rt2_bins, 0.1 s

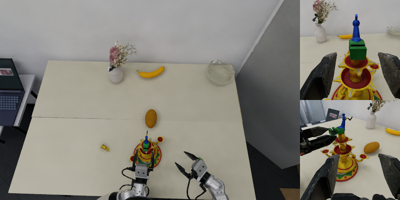R 261 -155 201, 64 75 -17, 76 -65 0, 53. L 290 3 174, 100 -9 1, -9 -100 -2, 57. Camera 72 -42 1107, 46 3 -89, 3 -100 -2

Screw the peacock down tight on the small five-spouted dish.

0 128 128 128 128 128 128 88 134 127 128 128 128 128 77
